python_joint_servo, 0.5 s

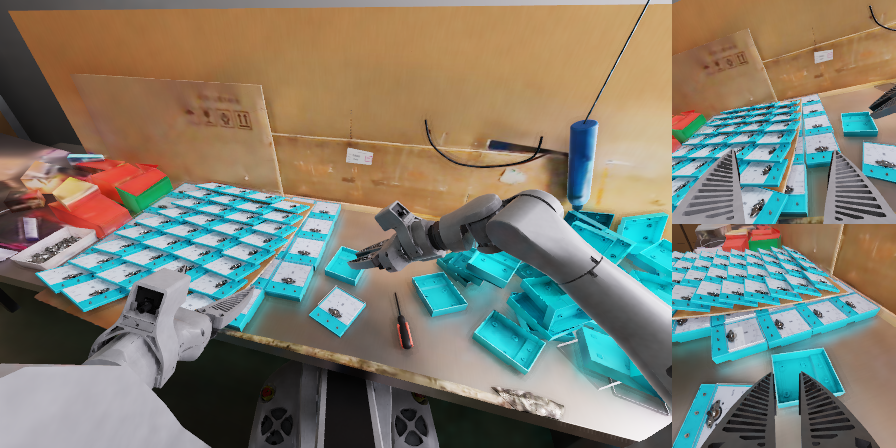R joints -68 -42 -24 -124 28 -64 27, 282 -28 89, 44 59 -68, 82 -58 3, 31. L joints 167 45 -23 -165 -27 19 33, 109 246 195, 93 -4 -38, -15 -95 -27, 119. Base. Camera -234 26 578, 81 0 -59, 0 -100 0
right.servo_j([-1.189, -0.725, -0.417, -2.167, 0.481, -1.117, 0.478])
right.gripper.move(0.031)
left.servo_j([2.923, 0.791, -0.398, -2.886, -0.468, 0.335, 0.577])
left.gripper.move(0.119)
base.move(0.000, 0.000, 0.000)

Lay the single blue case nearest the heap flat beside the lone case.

right.servo_j([-1.553, -0.666, -0.124, -2.405, 0.514, -1.197, 0.267])
right.gripper.move(0.032)
